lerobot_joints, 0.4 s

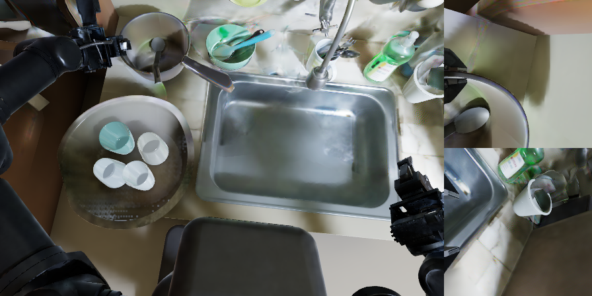R joints 48 -39 -38 -146 -99 21 -65, 331 -436 289, 69 -37 -62, -63 -73 -26, 54. L joints 89 130 64 -63 126 26 10, 642 376 207, 62 -12 -78, 10 -97 23, 7. Camera 138 31 985, 27 2 -96, 12 -99 2
{"right_j1.pos": 47.5, "right_j2.pos": -39.5, "right_j3.pos": -38.4, "right_j4.pos": -146.2, "right_j5.pos": -98.8, "right_j6.pos": 21.2, "right_j7.pos": -64.9, "right_grip.pos": 51, "left_j1.pos": 89.0, "left_j2.pos": 129.7, "left_j3.pos": 63.7, "left_j4.pos": -63.4, "left_j5.pos": 126.1, "left_j6.pos": 25.9, "left_j7.pos": 10.3, "left_grip.pos": 7}

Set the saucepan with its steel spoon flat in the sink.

{"right_j1.pos": 47.5, "right_j2.pos": -39.5, "right_j3.pos": -38.4, "right_j4.pos": -146.2, "right_j5.pos": -98.8, "right_j6.pos": 21.2, "right_j7.pos": -64.9, "right_grip.pos": 51, "left_j1.pos": 88.5, "left_j2.pos": 129.8, "left_j3.pos": 64.1, "left_j4.pos": -63.4, "left_j5.pos": 126.2, "left_j6.pos": 25.8, "left_j7.pos": 10.1, "left_grip.pos": 0}
